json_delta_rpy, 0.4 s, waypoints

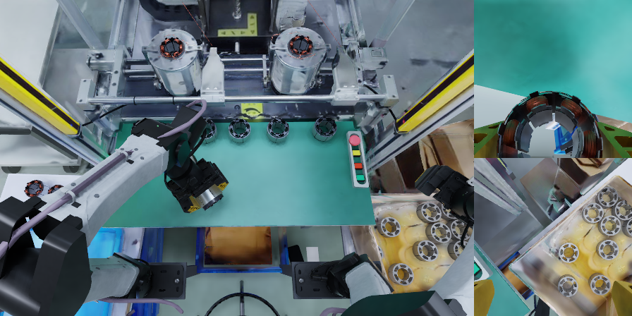R 169 -440 357, 34 -28 -90, -65 -76 0, 85. L 189 71 283, -22 -34 -91, 58 -80 15, 59. Camera 45 -3 944, 34 1 -94, -1 -100 -1

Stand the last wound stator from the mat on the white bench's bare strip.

{"right": {"position": {"x": 0.0, "y": 0.1, "z": 0.5}, "rotation": {"roll": -0.2, "pitch": 0.3, "yaw": 0.0}}, "left": {"position": {"x": 16.0, "y": 1.9, "z": 16.0}, "rotation": {"roll": 13.6, "pitch": -18.6, "yaw": -4.6}, "grip": 0.20}}
